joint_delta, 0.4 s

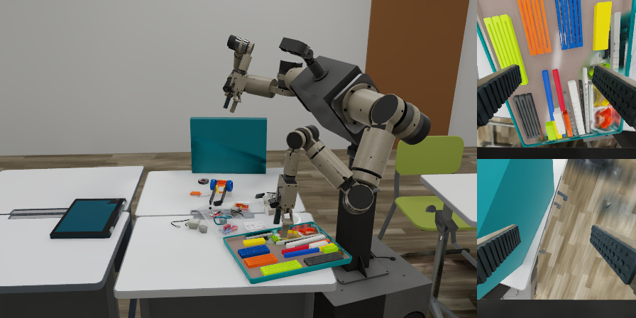R joints -133 -38 42 113 -86 121 56, 296 -467 280, 37 2 -93, 5 -100 0, 76. L joints -161 -72 128 -118 -37 120 -44, 413 399 96, 12 -6 -99, -16 -99 4, 76. Camera 993 1618 833, -32 -88 -34, -94 34 0

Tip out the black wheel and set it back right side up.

R527474494477489499499500 L499477498509523504532500
